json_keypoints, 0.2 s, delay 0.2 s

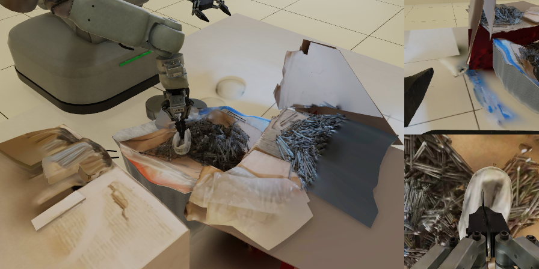R 501 -215 212, 26 -11 -96, -58 -81 -6, 3. L 298 197 395, 95 -18 -26, -18 -98 2, 101. Camera 1104 -808 927, -51 57 -64, 75 67 1
{"right": {"points": [469.9, -202.3, 327.3, 507.6, -206.2, 212.9, 494.3, -224.8, 211.4]}, "left": {"points": [183.9, 218.3, 425.9, 287.1, 137.4, 396.3, 308.6, 256.8, 393.7]}}

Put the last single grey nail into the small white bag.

{"right": {"points": [469.9, -203.5, 327.1, 511.1, -203.2, 213.0, 490.1, -232.3, 211.0]}}
